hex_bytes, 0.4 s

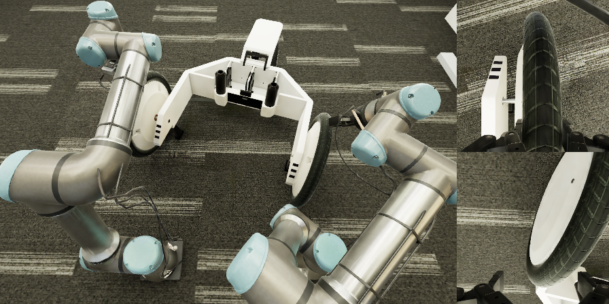R 396 646 485, -4 89 46, -100 -2 -4, 88. L -371 701 704, -1 100 0, -95 -1 31, 46. Camera 1076, 1 86 50, 100 -1 0

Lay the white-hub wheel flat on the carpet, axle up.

8008008008008008000007FB831800800800800EFC
